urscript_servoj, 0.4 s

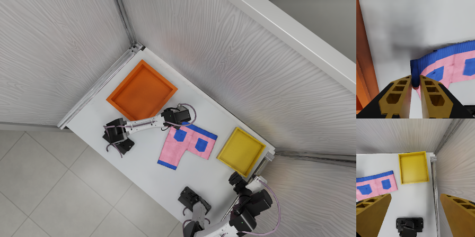R joints -14 76 98 -83 -5 -11, 274 -358 319, 50 -2 -86, -2 -100 1, 94. L joints -36 106 83 -60 0 -41, 301 92 97, 10 -7 -99, 10 -99 8, 11. Camera 235 24 1254, 8 6 -100, 63 -78 0
servoj([-0.2362, 1.3263, 1.7129, -1.4434, -0.0937, -0.1907]) # right
rq_move(0) # right
servoj([-0.6251, 1.8491, 1.4470, -1.0493, 0.0061, -0.7229]) # left
rq_move(224) # left

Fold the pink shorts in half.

servoj([-0.6424, 1.6602, 1.5066, -1.0639, -0.0567, -0.3862]) # left
rq_move(255) # left
